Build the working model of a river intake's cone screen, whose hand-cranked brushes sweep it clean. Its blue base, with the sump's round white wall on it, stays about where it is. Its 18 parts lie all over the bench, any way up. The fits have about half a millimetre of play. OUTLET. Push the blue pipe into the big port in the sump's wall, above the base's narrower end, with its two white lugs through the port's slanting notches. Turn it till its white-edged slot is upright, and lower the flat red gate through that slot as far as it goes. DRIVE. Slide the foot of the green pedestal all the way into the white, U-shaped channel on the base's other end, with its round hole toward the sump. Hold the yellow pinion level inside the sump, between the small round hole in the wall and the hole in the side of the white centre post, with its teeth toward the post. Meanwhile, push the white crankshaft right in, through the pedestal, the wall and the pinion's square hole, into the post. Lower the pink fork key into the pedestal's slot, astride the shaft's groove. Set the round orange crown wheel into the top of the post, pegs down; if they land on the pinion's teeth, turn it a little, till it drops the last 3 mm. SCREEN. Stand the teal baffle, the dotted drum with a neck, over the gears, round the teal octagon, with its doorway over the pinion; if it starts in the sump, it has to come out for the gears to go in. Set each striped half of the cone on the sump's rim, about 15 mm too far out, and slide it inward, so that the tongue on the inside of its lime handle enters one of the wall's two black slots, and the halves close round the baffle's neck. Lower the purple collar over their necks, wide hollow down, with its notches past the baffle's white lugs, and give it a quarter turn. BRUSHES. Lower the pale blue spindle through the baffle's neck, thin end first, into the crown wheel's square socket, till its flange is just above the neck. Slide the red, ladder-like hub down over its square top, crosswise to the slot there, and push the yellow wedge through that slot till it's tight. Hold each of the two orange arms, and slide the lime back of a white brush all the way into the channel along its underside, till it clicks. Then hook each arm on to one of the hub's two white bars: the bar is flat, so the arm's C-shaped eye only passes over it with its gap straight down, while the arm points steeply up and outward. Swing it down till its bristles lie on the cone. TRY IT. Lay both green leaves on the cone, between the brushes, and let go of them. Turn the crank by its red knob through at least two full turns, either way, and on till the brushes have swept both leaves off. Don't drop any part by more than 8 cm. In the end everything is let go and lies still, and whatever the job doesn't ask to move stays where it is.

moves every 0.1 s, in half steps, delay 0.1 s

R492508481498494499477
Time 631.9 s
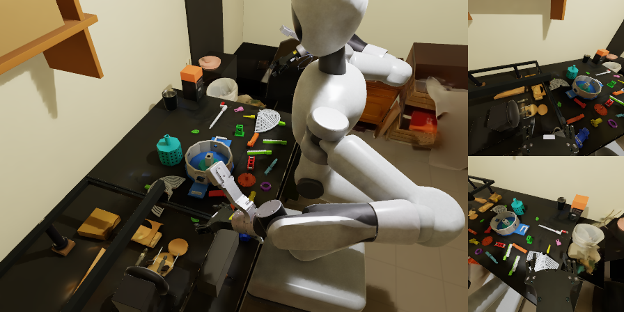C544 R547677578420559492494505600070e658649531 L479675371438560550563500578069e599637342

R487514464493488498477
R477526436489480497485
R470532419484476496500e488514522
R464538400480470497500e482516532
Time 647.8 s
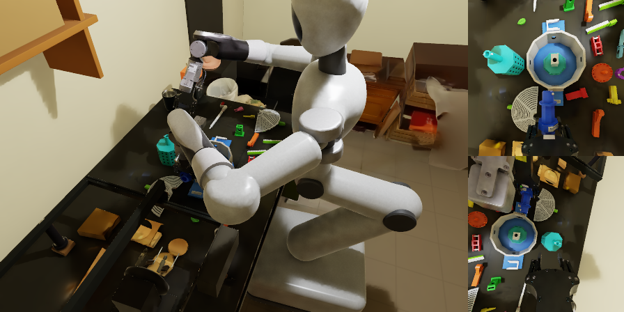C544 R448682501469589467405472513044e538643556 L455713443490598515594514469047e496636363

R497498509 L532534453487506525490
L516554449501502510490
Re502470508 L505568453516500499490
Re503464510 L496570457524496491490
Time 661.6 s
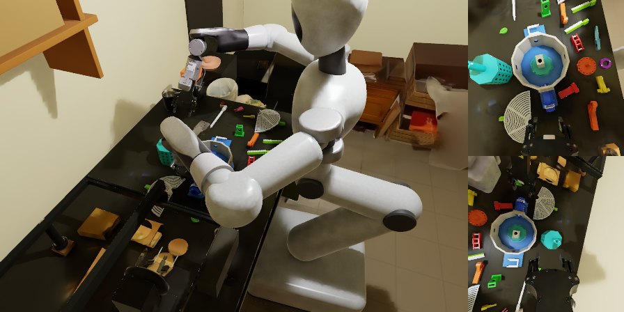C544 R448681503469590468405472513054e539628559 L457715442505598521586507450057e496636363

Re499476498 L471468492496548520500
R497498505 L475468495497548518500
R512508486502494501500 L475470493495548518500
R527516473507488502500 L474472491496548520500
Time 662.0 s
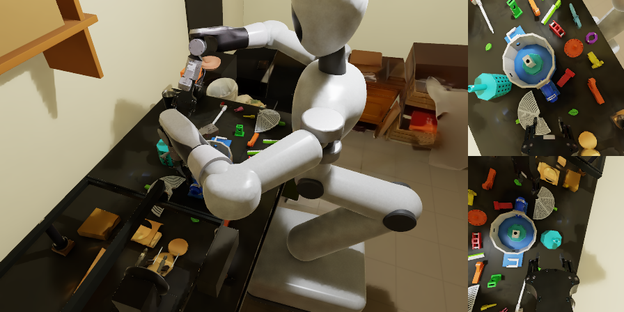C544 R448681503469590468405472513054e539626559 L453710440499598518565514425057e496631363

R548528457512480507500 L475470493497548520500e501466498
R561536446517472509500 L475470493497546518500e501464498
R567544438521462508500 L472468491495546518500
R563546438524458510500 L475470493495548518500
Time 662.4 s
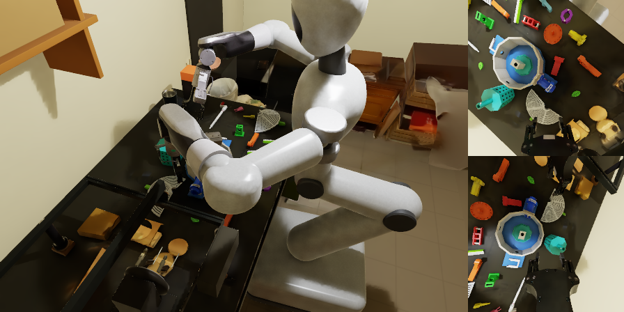C544 R458687493469591472406466493054e540626560 L447704439491598517527519406057e496625363

R557544437526456509500 L477474492497540518500
R551544439528454509500 L479476494498534515500
R546542443528454509500 L488484495498524509500
R546542445528454509500 L491488498500516506500
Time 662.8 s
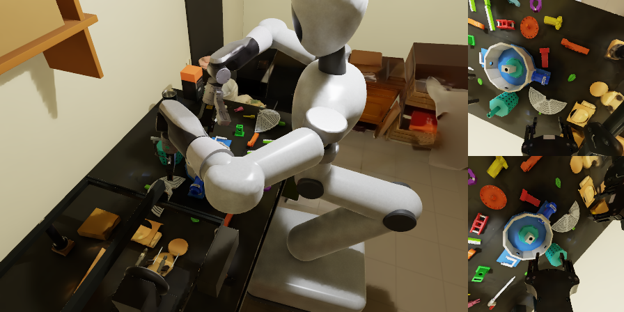C544 R468695481469593480417463458054e537624556 L443699438485597518497518402057e497623362

R545544447528456509500 L493492498501508504500
R545546449527456507500 L498494499e501482502
R545548449527454507500 Le499480504
R545550449527454507500
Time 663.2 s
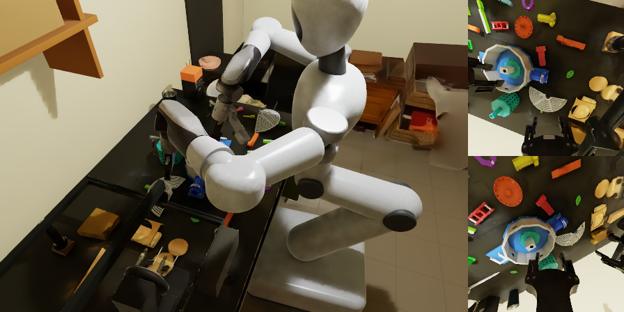C544 R475703470466593488439469427054e531621547 L442698437483597519491517402057e497621361

R550558450529456506500 L503498503
R552562449529456508500 L504500505
R558572449529454508500 L503500503
R562580450529456508500
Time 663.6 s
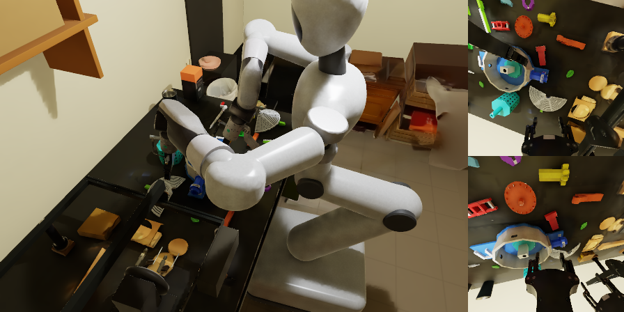C544 R484713458461592495469481407054e525621533 L442698437483597519491518402057e497620361

R560580455526462505500
R554574463522468504500e484544432 Le499486504
R536558481518478503500e492546459 Le499484504
R533548490512486499500
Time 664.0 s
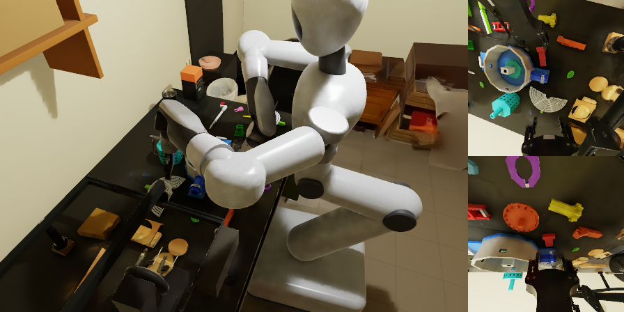C544 R493725447455589498495495400054e520626517 L442698437484597519491518402057e497619362

R514528504508494498500
R506516513506498498500
R501510516
R501510516
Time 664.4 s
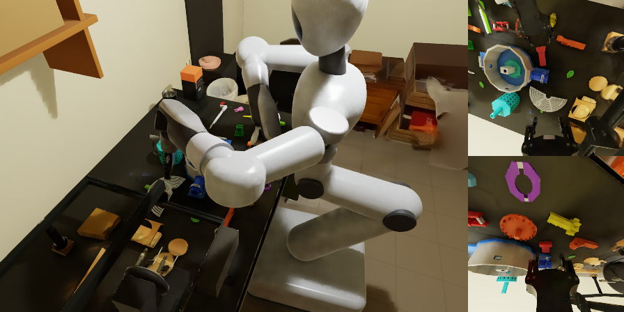C544 R496729445455589498500498400054e520629514 L442698437483597519491518402057e497618362

R501510516
R501510516
R501506510
R500502506
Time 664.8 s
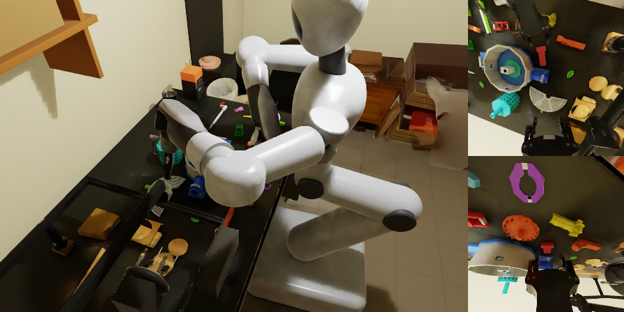C544 R496730446456590499500499400054e520629514 L442698437483597519491518402057e497618362

hold
hold
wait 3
R498508501
R494516502
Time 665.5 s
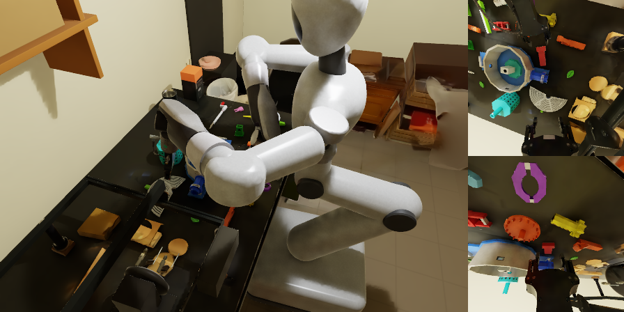C544 R496730447456590500500500400054e520629514 L442698437483597519491518402057e497618362

R492520502
R494518502e501534512
R494518502501498498500e503540516
R496520501
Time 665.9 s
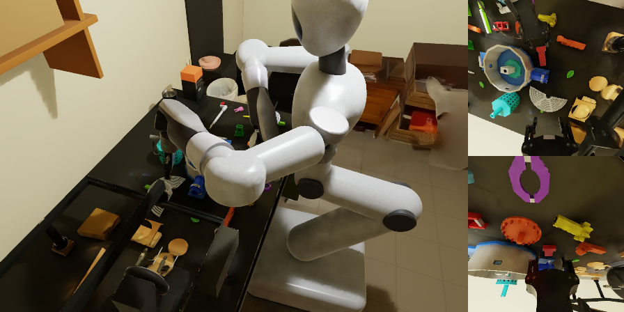C544 R495734447456590500501501400054e520633515 L442698437483597519491518402057e497618362

R492518500
R492518500
R492518500e504532507
R491518498e505536509
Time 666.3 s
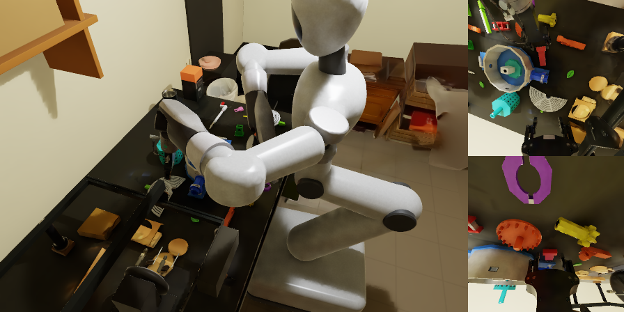C544 R493737448457590500501501400054e520637516 L442698437483597519491518402057e497618362

R494520500
R492518500
R494510500
R498504499e504514505
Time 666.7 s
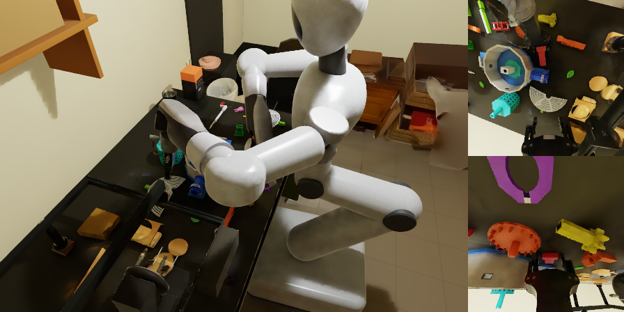C544 R492741448457590500501500400054e521642516 L442698437483597519491518402057e497618362

Re504512505
hold
hold
hold
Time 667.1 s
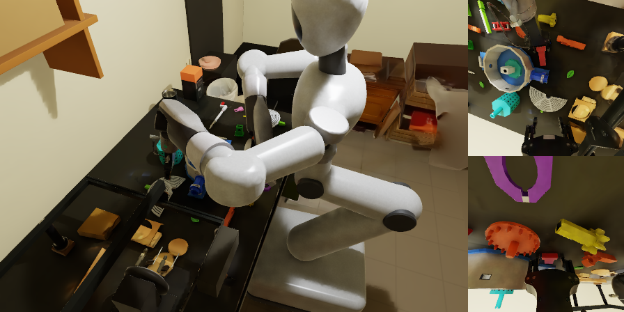C544 R492741447457590500501500400054e521643517 L442698437483597519491518402057e497618362

R501500502500502500460
R501502502500502500460
R501502502500500500460
R501502502500500500462
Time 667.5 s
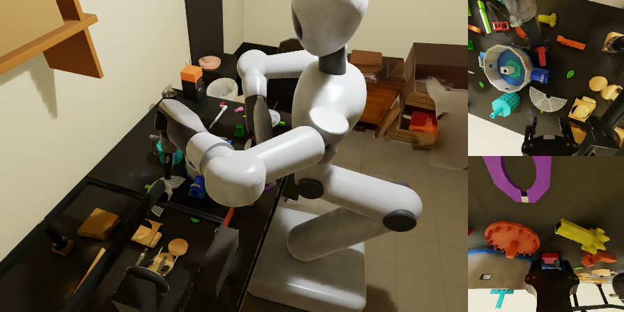C544 R492741447457590500501500400039e521643517 L442698437483597519491518402057e497618362

R501502502500500500462
R501502502500500500462
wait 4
R501484502
R501464502
R496434499498504501490
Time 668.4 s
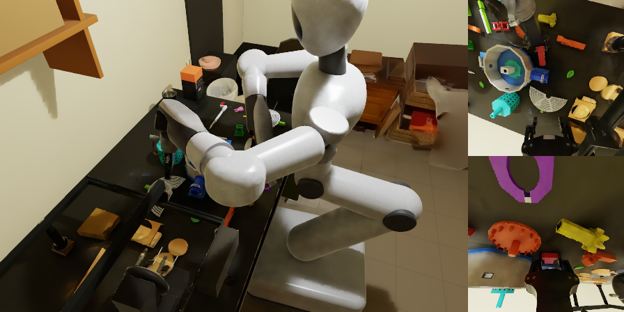C544 R492739448457590500501501400039e521642518 L442698437483597519491518402057e497618362

R493416498496506499490
R484414496486516494490e503470537
R479422498478526490490
R473436502475534485490
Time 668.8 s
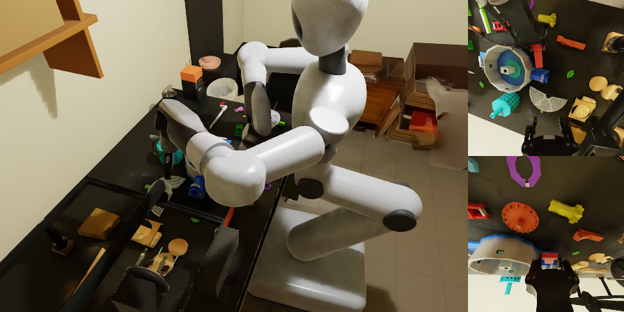C544 R491724447461592498492494400039e521636523 L442698437483597519491518402057e497618362

R473444500472538483490
R469454501470538482490e508488535
R473462500468536478490e510486533
R468462503471536479490
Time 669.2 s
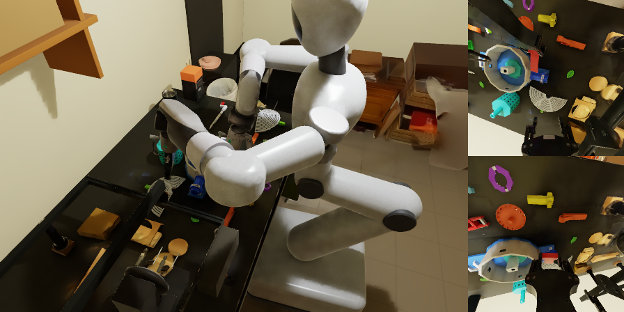C544 R487714447473595487465478409039e523635531 L442698437483597519491518402057e497618362

R471466500471534479490
R477474499468534476490
R477476499465534475490
R477480499467532474490e515516529
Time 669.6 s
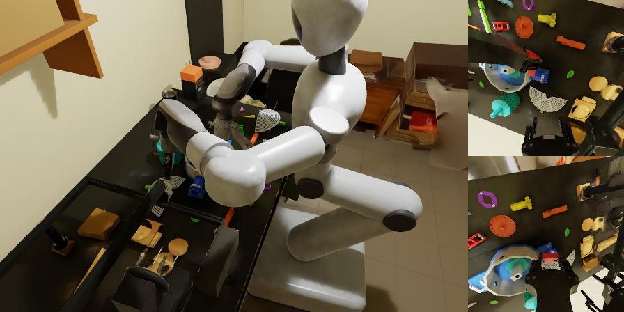C544 R482708446485594471440467427039e526638537 L442698437483597519491518402057e497618362

R477480501468532476490e514514525
R473480502468532478490
R475482501467532474490
R477484501467532474490
